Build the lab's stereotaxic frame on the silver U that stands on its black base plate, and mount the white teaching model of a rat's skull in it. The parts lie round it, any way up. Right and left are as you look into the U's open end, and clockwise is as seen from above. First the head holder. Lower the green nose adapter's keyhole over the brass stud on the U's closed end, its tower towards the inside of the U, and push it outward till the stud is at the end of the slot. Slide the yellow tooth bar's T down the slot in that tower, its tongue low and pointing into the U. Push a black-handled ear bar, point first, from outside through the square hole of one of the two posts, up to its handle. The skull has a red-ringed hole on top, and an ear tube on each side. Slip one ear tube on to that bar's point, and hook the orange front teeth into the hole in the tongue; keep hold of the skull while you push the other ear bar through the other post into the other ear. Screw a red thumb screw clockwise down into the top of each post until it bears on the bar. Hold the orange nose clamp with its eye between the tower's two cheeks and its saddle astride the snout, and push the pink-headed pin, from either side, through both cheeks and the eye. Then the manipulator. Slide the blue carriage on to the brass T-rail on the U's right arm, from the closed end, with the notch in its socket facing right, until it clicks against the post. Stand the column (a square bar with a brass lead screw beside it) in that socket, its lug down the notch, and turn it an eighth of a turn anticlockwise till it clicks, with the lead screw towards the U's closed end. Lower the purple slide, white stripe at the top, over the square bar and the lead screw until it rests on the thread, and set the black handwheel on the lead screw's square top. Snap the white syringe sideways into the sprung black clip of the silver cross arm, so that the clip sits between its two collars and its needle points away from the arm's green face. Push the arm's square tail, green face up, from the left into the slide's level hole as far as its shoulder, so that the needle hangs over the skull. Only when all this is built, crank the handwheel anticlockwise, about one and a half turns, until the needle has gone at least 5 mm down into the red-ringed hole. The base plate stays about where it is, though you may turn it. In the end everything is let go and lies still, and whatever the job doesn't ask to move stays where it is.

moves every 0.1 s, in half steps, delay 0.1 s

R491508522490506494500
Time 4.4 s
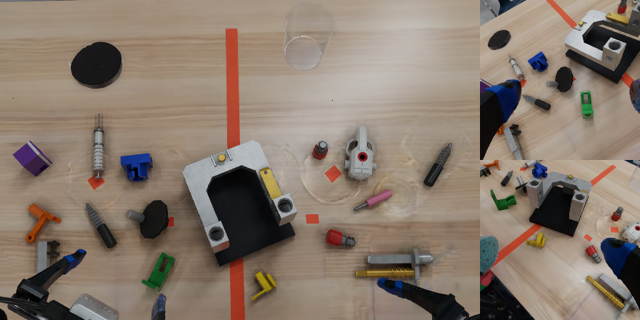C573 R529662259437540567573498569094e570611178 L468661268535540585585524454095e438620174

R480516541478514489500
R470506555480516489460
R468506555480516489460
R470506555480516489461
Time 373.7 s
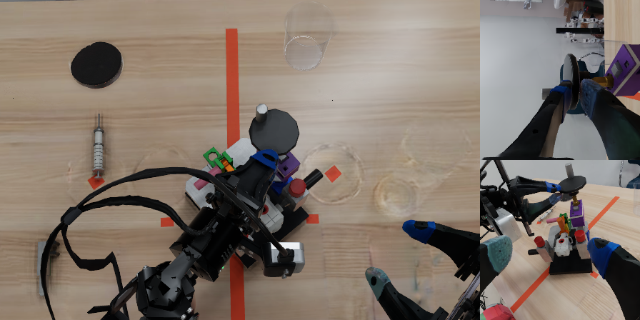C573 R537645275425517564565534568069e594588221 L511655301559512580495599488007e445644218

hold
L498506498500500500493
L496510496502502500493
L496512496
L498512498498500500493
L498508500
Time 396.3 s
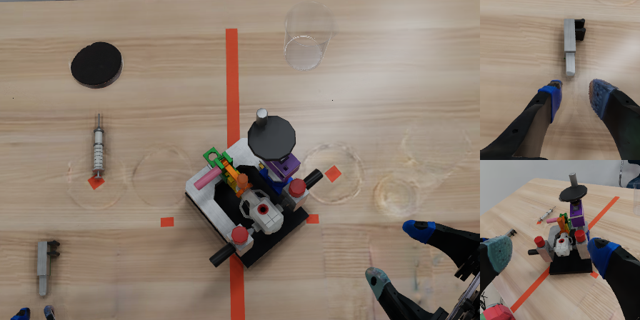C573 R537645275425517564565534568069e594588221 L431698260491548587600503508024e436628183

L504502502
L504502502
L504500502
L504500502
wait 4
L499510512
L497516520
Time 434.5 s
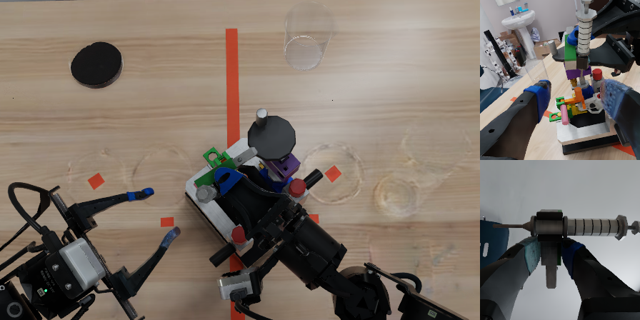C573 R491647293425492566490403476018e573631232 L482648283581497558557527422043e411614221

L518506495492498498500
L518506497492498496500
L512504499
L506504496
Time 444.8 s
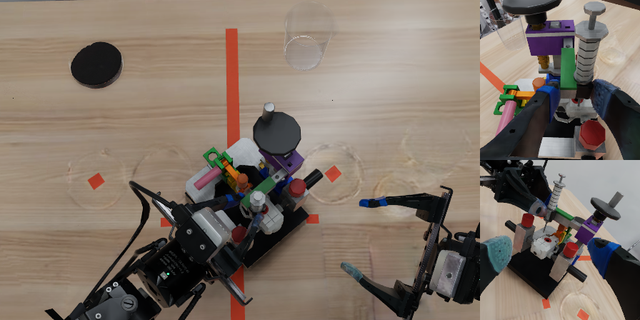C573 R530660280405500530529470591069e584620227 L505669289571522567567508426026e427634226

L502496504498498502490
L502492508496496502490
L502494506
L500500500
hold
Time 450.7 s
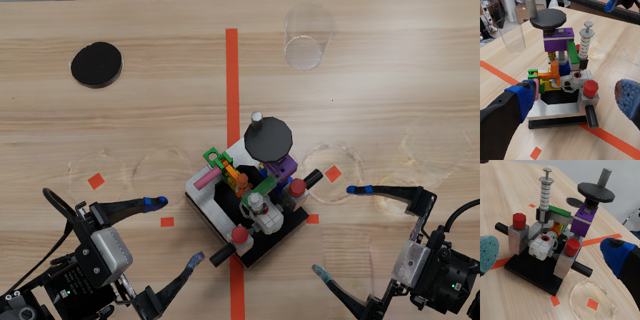C573 R524661283413514547544480588093e587616223 L485657279582515556556504417069e412616219

R488496503490514492500 L445486485504510492500
R488496507488516491500 L472496493502506498500
R487500511483524487500 L494500500
R481496511483526487500
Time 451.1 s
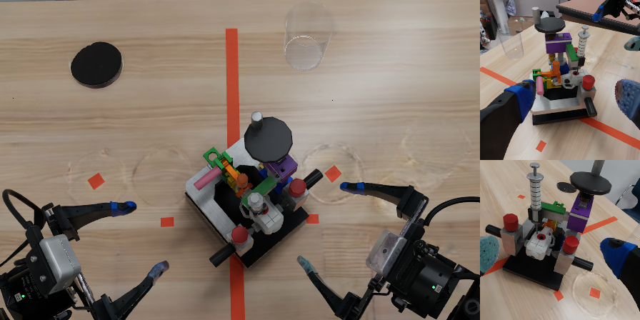C573 R521662285421525557555485582093e588614222 L477654277585509552552503414069e410611218

R480496509483524487500
R477496511482524489500
R475494511482524489500 L502498500
R473492511484522491500
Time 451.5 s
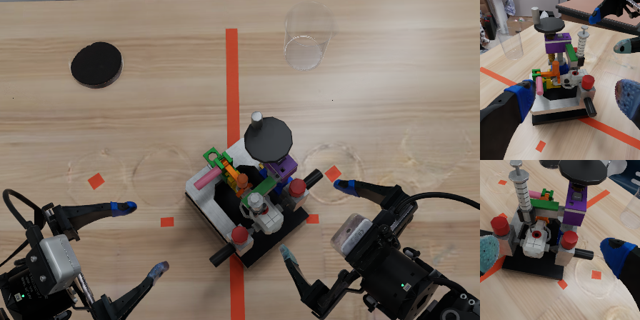C573 R518663287437541566568489572093e588615221 L477654277585509551551503414069e410611218

R477490513488520493500
R483494511492514498500 L502498502
R488496509496506500500
R491502512
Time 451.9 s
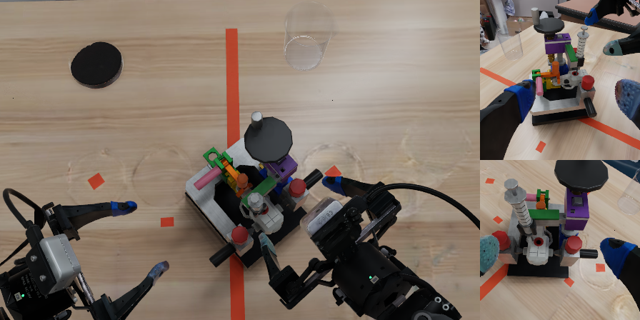C573 R515663289446549569576492564093e585620223 L477654277586509551551503414069e410611218

R491504514 L500500500500500498500
R493506514498502498500 L502498500
R496508510
R498504506e492512496
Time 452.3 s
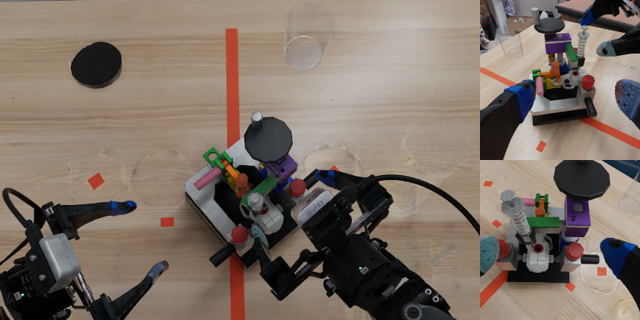C573 R513663292447549569577493564093e583622224 L477654277586509551551503414069e410611218

Re494508494
hold
hold
hold
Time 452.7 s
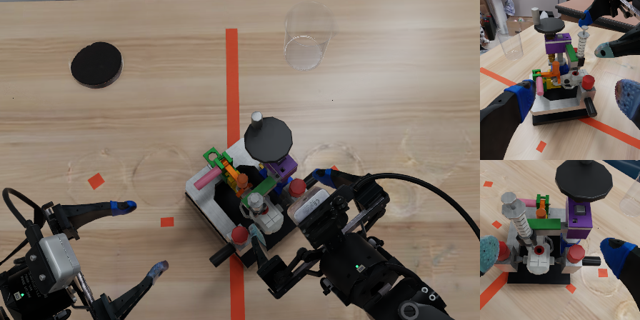C573 R512663292447549569577493564093e582624224 L477654277586509551551503414069e410611218

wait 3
R496502504
R492504506
R492504510
R493504512
R493506514
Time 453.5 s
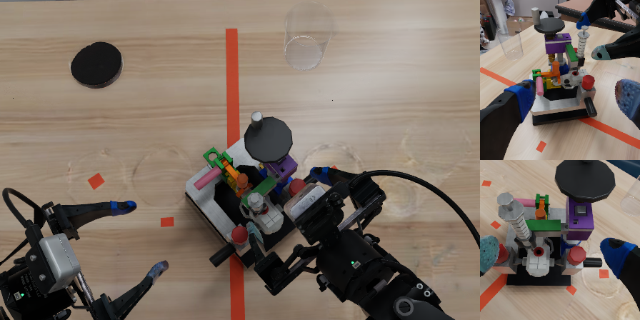C573 R511665293448550569577493564093e581625224 L477654277586509551551503414069e410611218

R493506514
R494506510
R492506510
R490506510
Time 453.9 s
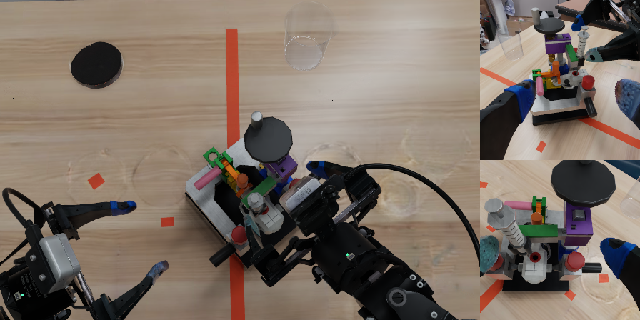C573 R510666295448550569577493563093e580627225 L477654277586509551551503414069e410611218

R492504510
R494504510
R491504512
R491506512
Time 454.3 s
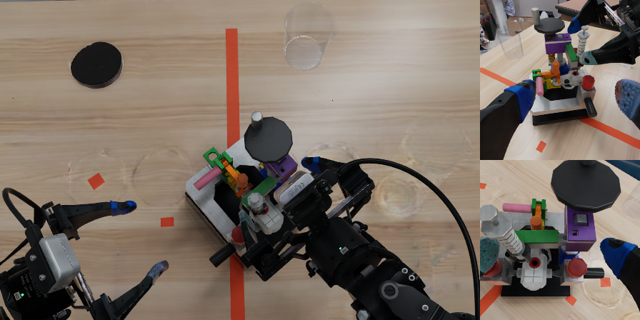C573 R509667297448550569577493563093e578628226 L477654277586509551551503414069e410611218

R492506510
R492506510
R492504510
R494502508
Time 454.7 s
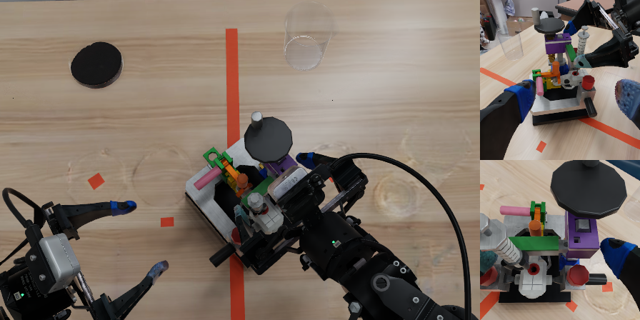C573 R508669299448550569577493563093e576630228 L477654277586509551551503414069e410611218

R496498504
hold
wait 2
R502498504
R506496506500502500500
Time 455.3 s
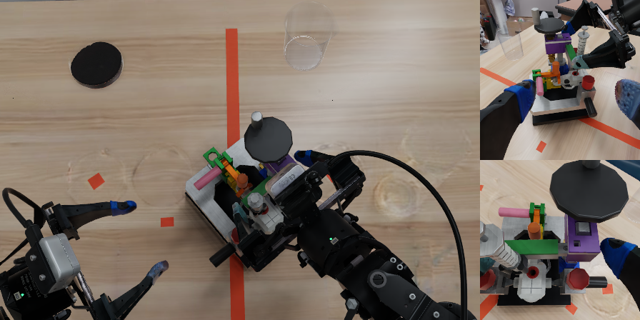C573 R507669299448550569577493563093e575630228 L477654277586509551551503414069e410611218

R510498506500502500469
R510498506500502500469
R508500504500500500482
R506500502502500500488
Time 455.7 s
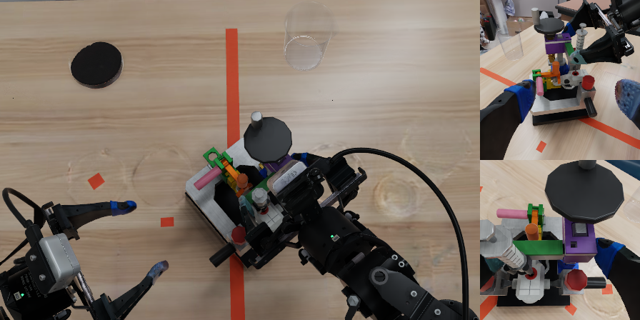C573 R508669300448550569577493563076e575630228 L477654277586509551551503414069e410611218

R506500502502500500488
R504500502500500500488
R504500502
R504500500
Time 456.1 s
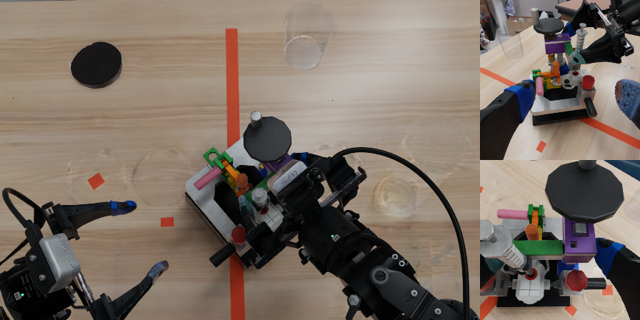C573 R507669300447549569577494563076e576630228 L477654277586509551551503414069e410611218

R504500500
hold
hold
R502500500500500500518
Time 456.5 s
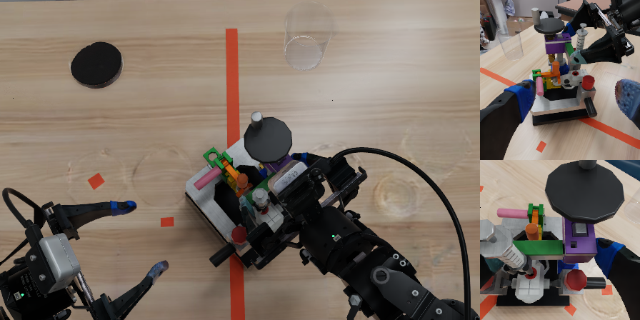C573 R508669300447550569577493564076e576630228 L477654277586509551551503414069e410611218

R500498500500500500518
R498498500500500500513
hold
R508490490
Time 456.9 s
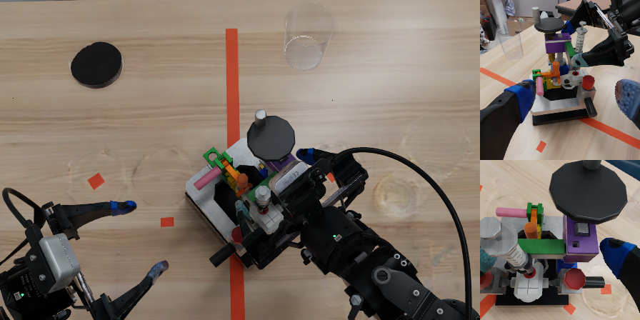C573 R508669300447550569577493563092e576630228 L477654277586509551551503414069e410611218

R517480479
R517482477
R507488482
R505492486
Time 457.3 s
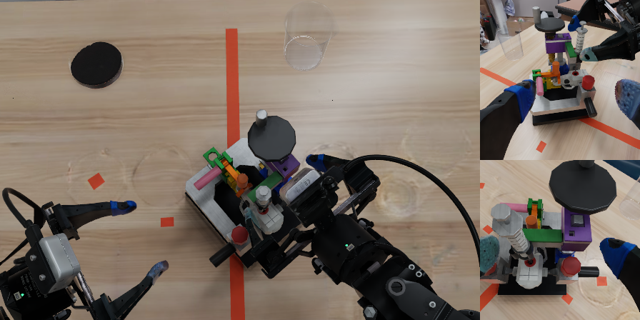C573 R511666297448550569577493564092e579627226 L477654277586509551551503414069e410611218

R507492486
R507492488
R506492490
R502496494
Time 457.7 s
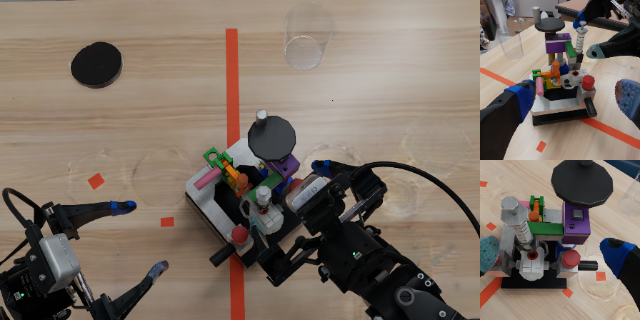C573 R512665295448550569577493564092e581625225 L477654277586509551551503414069e410611218

hold
hold
hold
R509466474496500500500
R522432453492500496500
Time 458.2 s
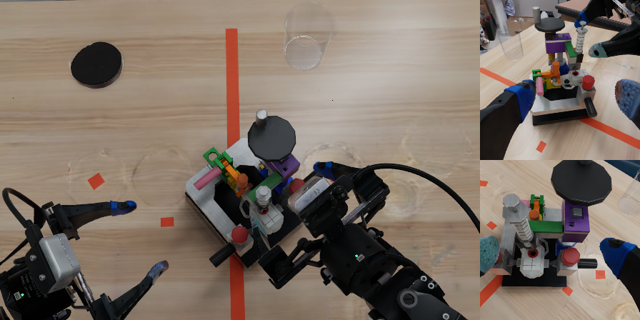C573 R513663294448550569577493563092e582623224 L477654277586509551551503414069e410611218

R520416457486498489460
R511418468481496485460
R500428496479494481460
R495444518477494479472
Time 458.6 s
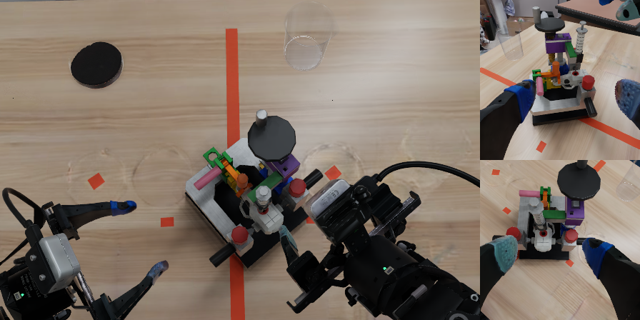C573 R517650286453565560576495564054e587615226 L477654277586509551551503414069e410611218

R482460537477496483484
R478472547479496483495
R476486555477496483500
R473496557473496481500
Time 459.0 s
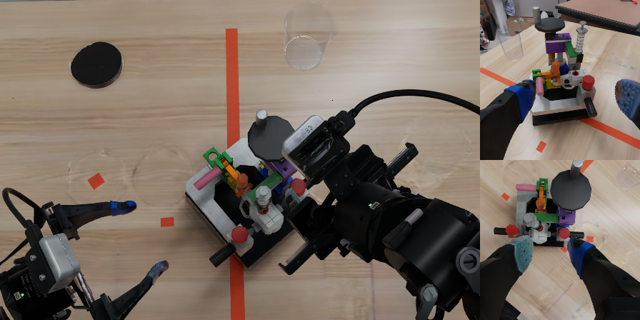C573 R516644292463580546574496567032e580619241 L477654277586509551551503414069e410611218

R471504561473496481500
R471508557477496483500e444466578
R480508543483498487500e463460556
R488508536489498487500
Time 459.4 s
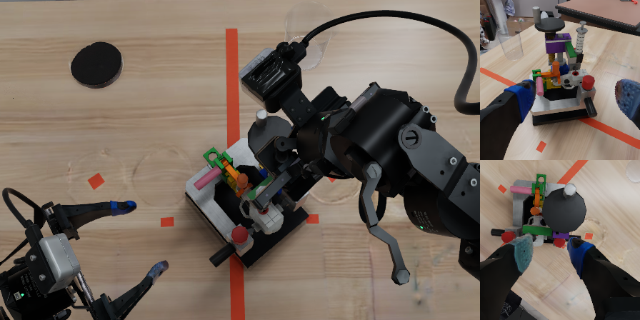C573 R511646303472591529573500569032e568616257 L477654277586509551551503414069e410611218

R485508529490498492500
R483508521490498494500
R487506517492498494500e483468523
R487506513494498496500e489464522
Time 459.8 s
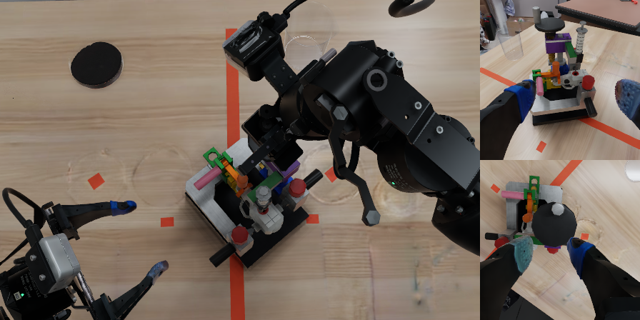C573 R509648308477595523572501569032e563613263 L477654277586509551551503414069e410611218

R493504518496498494500
R491504514496498496500
R487502511496498496500
R487502511494498496500e481478515
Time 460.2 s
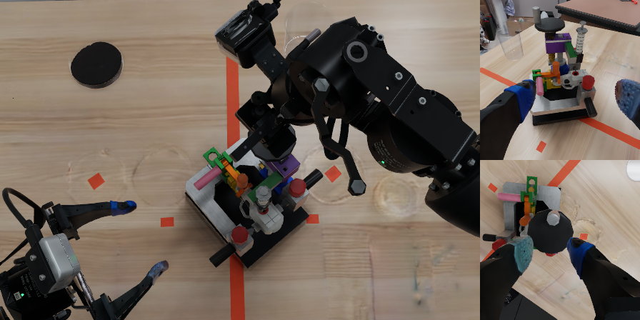C573 R508649311480596520572501569032e561608266 L477654277586509551551503414069e410611218

R490502508e489480512
R496498506
R494498500
R492498498
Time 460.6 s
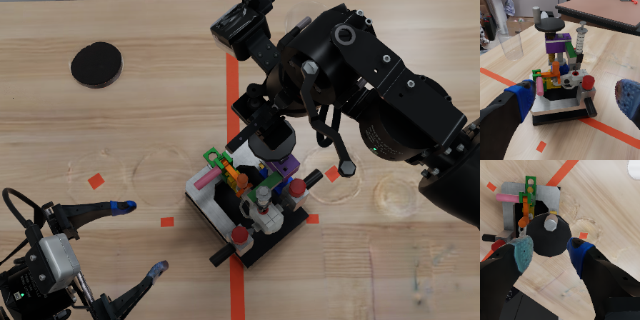C573 R508649312481597517573502569032e559606268 L477654277586509551551503414069e410611218

R494498498
R494498500
R494498500
R496500498
hold
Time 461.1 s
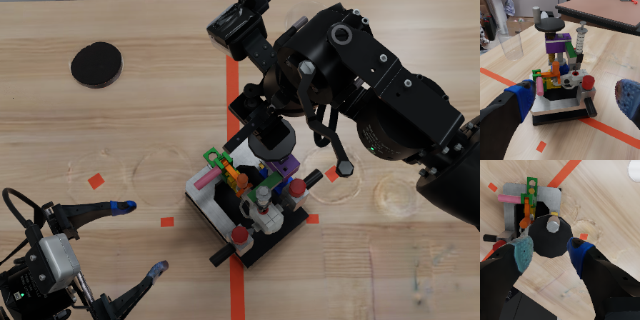C573 R507649312481597517572502570032e558606268 L477654277586509551551503414069e410611218

hold
R498514506502500500500
R494524510
R494526506
R496522502
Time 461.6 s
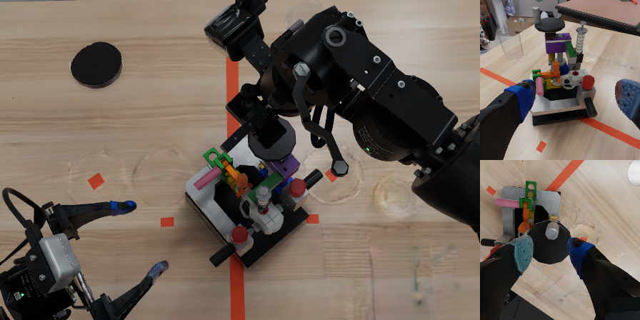C573 R506651313481596518572501570032e558606268 L477654277586509551551503414069e410611218

R498520502
R496520502
R496518502
R496518502
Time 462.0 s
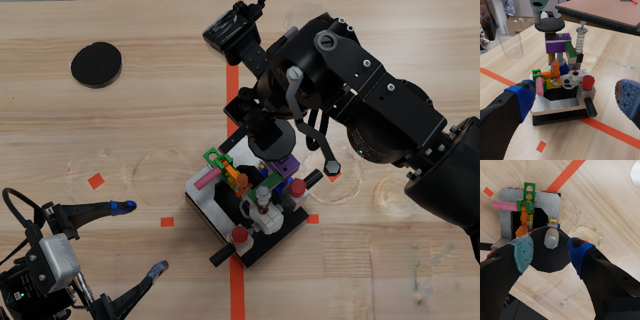C573 R505655314481596518572501570032e557608268 L477654277586509551551503414069e410611218

R498518502
R498516500
R498508500500500500468
R500504498502498500468
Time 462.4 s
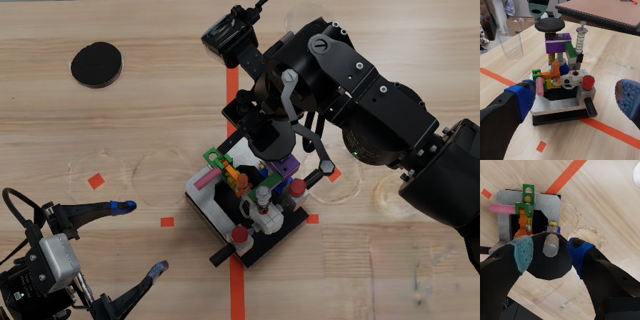C573 R505657314481596518572501570025e556609268 L477654277586509551551503414069e410611218

R500504500502498500482
R502504500500500500487
R504504500500502500487
R502504498500500500487
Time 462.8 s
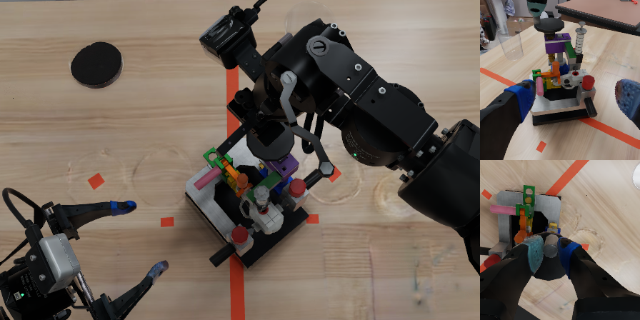C573 R505657315481596519571501570013e556609268 L477654277586509551551503414069e410611218

hold
R502504498
hold
hold
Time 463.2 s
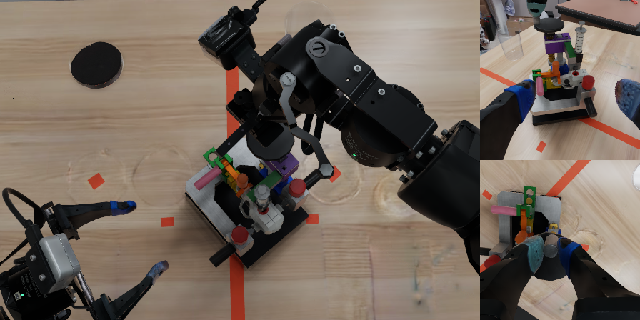C573 R504657314480596519571501570013e556609268 L477654277586509551551503414069e410611218

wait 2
R494500492
R489498485
R489500479498502500490
R495502478
R499502476
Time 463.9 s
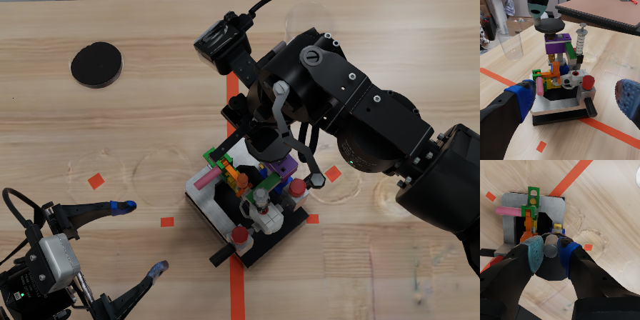C573 R503657312480596519572501569013e556609267 L477654277586509551551503414069e410611218

R505502478
R509502478
R511500476
R515500479
